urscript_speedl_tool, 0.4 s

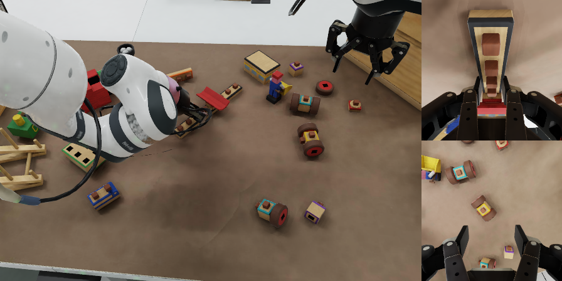R 274 462 524, -1 100 5, 83 4 -56, 65. L -57 681 625, 41 81 41, -71 0 71, 31. Camera 703, -3 79 61, 100 4 0

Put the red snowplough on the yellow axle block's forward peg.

speedl(in_tool([-0.014, -0.128, 0.018, 0.09, 0.03, -0.44]), a=5) # right
rq_move(66) # right
speedl(in_tool([0.000, 0.000, 0.000, 0.00, 0.00, 0.00]), a=5) # left
rq_move(255) # left
